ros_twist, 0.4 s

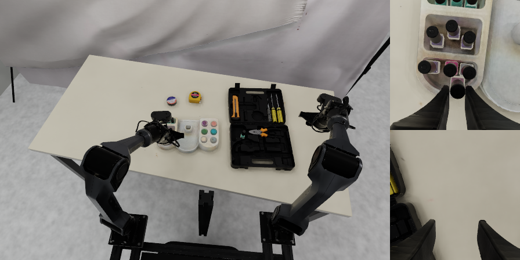R 380 -477 136, 33 -18 -93, -46 -89 0, 40. L 350 152 88, 37 0 -93, 2 -100 1, 14. Camera -132 15 962, 51 1 -86, 0 -100 -2

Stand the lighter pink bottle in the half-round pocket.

right_twist: {linear: {x: 0.000, y: 0.000, z: 0.000}, angular: {x: 0.00, y: 0.00, z: 0.00}}
right_gripper: {position: 0.040}
left_twist: {linear: {x: 0.004, y: -0.005, z: -0.013}, angular: {x: 0.00, y: 0.01, z: 0.00}}
left_gripper: {position: 0.000}
